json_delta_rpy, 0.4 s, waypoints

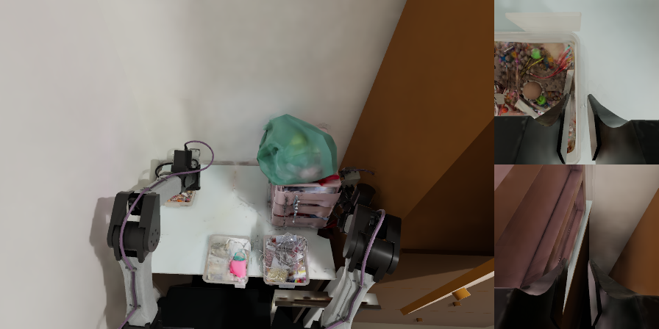R 513 -333 71, 95 23 -22, 22 -97 -9, 24. L 532 202 46, 69 -2 -72, -4 -100 0, 19. Camera -92 -40 868, 67 3 -74, 4 -100 -1

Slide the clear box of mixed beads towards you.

{"right": {"position": {"x": 20.3, "y": -1.8, "z": -12.1}, "rotation": {"roll": 0.9, "pitch": 2.6, "yaw": -0.9}, "grip": 0.29}, "left": {"position": {"x": -2.0, "y": 1.2, "z": -5.3}, "rotation": {"roll": -0.2, "pitch": -0.3, "yaw": 0.5}, "grip": 0.19}}
